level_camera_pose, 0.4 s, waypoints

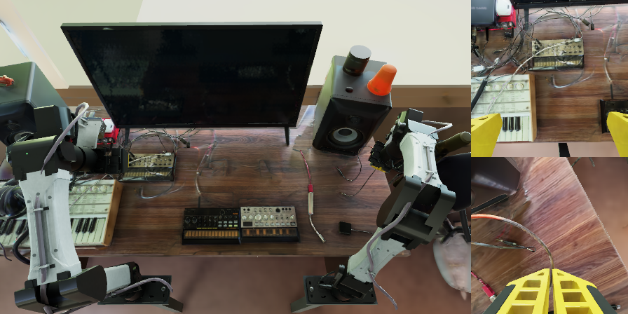R 473 808 469, 7 98 18, 84 4 -54, 1. L -351 628 381, 0 87 49, 100 0 -1, 94. Camera 936, 0 85 53, 100 0 0
R618702367507598518584504446001 L412657345500587549600500499094

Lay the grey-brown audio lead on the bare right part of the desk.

R621719365506599514583502445000
